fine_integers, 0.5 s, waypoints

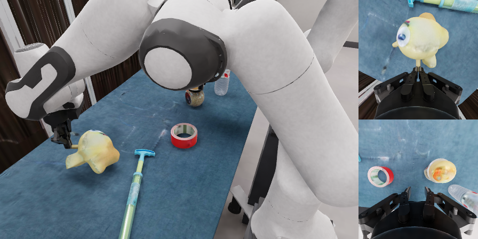R 380 -197 159, 0 0 -100, 10 -100 0, 40. L 688 279 112, 0 0 -100, -48 88 0, 3. Camera 118 671 662, 31 -73 -61, -92 -39 0
37954,-19670,15920,31354,1565,-63,4020,68843,27913,11187,7766,-30425,64,295

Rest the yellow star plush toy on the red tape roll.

37986,-19674,15986,31353,1552,-50,3978,54365,10439,14760,4764,-31039,61,0
